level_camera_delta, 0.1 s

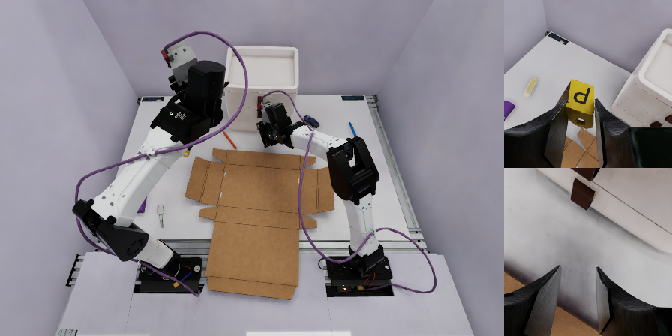R 53 801 609, -31 70 64, 89 -1 45, 36. L -174 457 516, -46 19 87, 86 -14 48, 27. Camera 853, -1 86 51, 100 2 0

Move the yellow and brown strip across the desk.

R551445525519501511501 L536494455502511500496
